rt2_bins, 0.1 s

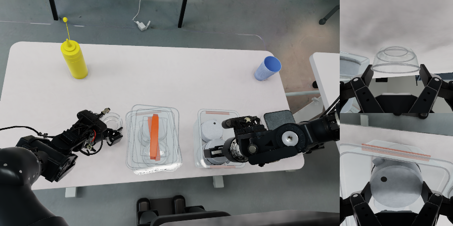R 270 -111 114, 17 1 -99, -12 99 -1, 80. L 407 257 30, 54 -46 -71, 65 76 -1, 87. Camera 138 200 851, 34 -18 -92, -7 -98 17

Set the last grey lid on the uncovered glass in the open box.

0 128 128 128 128 128 129 0 128 128 128 129 127 128 45
